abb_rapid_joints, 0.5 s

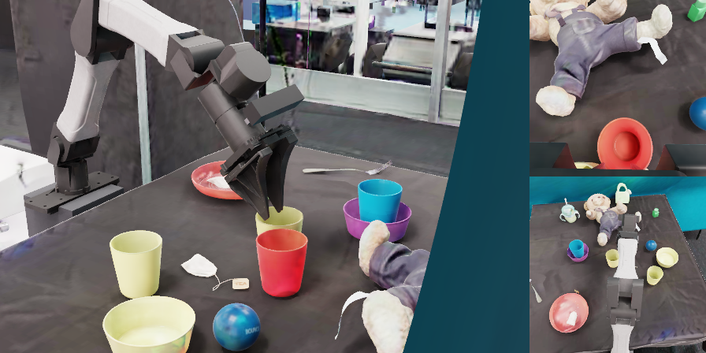R joints -11 120 106 -32 -5 2, 533 -88 125, 69 -5 -73, -15 -98 -8, 28. Camera 1081 -919 568, -52 77 -37, 83 56 0
MoveAbsJ [-10.9,120.4,106.1,-32.3,-4.7,1.6], vmax, fine, tool0;
g_MoveTo 27.6;

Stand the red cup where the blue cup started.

MoveAbsJ [-14.6,120.5,106.2,-32.8,-6.3,3.1], vmax, fine, tool0;
g_MoveTo 27.2;
